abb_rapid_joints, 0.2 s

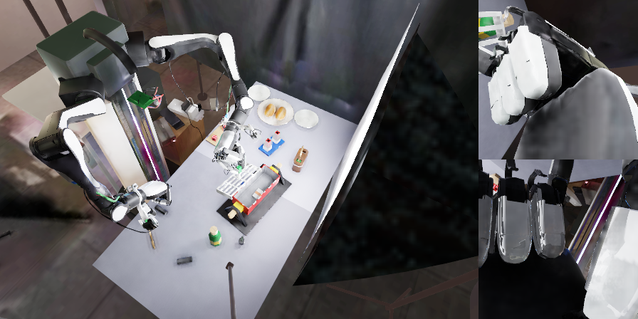R joints -76 -39 54 -53 66 -69, 261 -256 50, -18 1 -98, -8 -100 0, 48, tips 32 106 74, 34 32 79, 22 74 4, 40 70 -7, 51 71 -24. L joints 14 -71 75 82 -42 43, 496 -30 201, 22 -25 -94, -14 -96 22, 15, tips 36 -90 80, 36 -47 81, 20 -70 21, 33 -71 6, 48 -69 -7. Camera 799 -554 1161, -28 49 -83, 87 50 0
T_ROB_R: MoveAbsJ [-75.9,-39.5,53.6,-52.8,65.6,-68.6], vmax, fine, tool0;
T_ROB_R: g_MoveTo 48.2;
T_ROB_R: Set_thumb [31.7,106.5,73.7];
T_ROB_R: Set_index [34.1,32.2,79.4];
T_ROB_R: Set_middle [22.3,74.3,4.5];
T_ROB_R: Set_ring [39.7,70.2,-7.0];
T_ROB_R: Set_little [51.3,71.3,-23.7];
T_ROB_L: MoveAbsJ [13.7,-71.4,75.0,82.2,-42.2,42.6], vmax, fine, tool0;
T_ROB_L: g_MoveTo 14.9;
T_ROB_L: Set_thumb [35.9,-89.6,80.5];
T_ROB_L: Set_index [35.8,-47.2,81.2];
T_ROB_L: Set_middle [19.6,-69.9,20.8];
T_ROB_L: Set_ring [32.8,-70.7,6.2];
T_ROB_L: Set_little [47.8,-69.3,-7.2];

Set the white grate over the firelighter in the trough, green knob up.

T_ROB_R: g_MoveTo 54.6;
T_ROB_R: Set_thumb [31.8,106.0,73.7];
T_ROB_R: Set_index [34.1,32.6,79.3];
T_ROB_L: MoveAbsJ [9.9,-76.3,87.0,90.8,-50.8,33.6], vmax, fine, tool0;
T_ROB_L: g_MoveTo 0.0;
